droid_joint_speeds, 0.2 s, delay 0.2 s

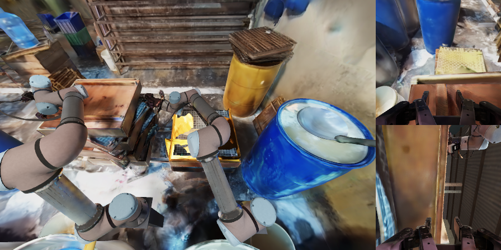R joints 117 -32 40 -19 44 -81, 704 386 1022, 29 95 13, -4 -13 99, 44. L joints 122 -68 76 -117 -61 128, 471 931 1072, 0 56 -83, 100 0 0, 52. Camera -109 -3 1724, 62 4 -78, 4 -100 -2

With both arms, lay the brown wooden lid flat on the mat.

[0.00, 0.00, 0.00, 0.00, 0.00, 0.00, 0.50, 0.00, 0.02, 0.00, -0.02, 0.00, 0.00, 0.41]
